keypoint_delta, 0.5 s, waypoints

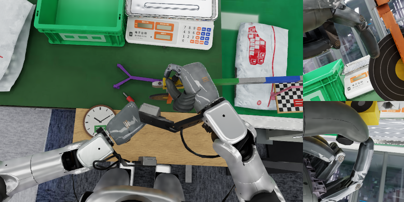R 35 576 175, -37 85 38, -4 -42 91, 0, tips 59 148 86, 64 132 127, 26 100 80, 22 99 84, 8 124 87. L -24 745 99, 32 79 52, -67 58 -46, 67, tips 47 -113 134, 25 -157 151, -11 -109 87, -17 -112 85, -26 -133 88. Camera 908, 0 98 20, 100 0 0

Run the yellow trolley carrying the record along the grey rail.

R564500502500501501500501501t500500500i500500500r500500500 L500500500497503498503498502t500500500i500500500
